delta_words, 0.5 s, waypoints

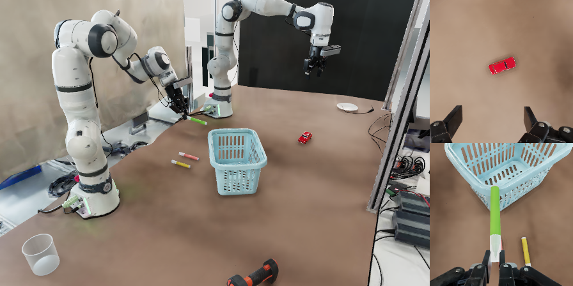R -143 630 1345, 41 85 -33, -55 -6 -84, 14. L 515 492 1533, -1 100 -1, -84 -1 -53, 80. Camera 857, 0 50 86, 100 0 0

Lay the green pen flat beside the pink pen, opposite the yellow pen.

R left 21 down 38 away 60 tipaway 1 close 14 L right 4 down 28 away 1 cw 8
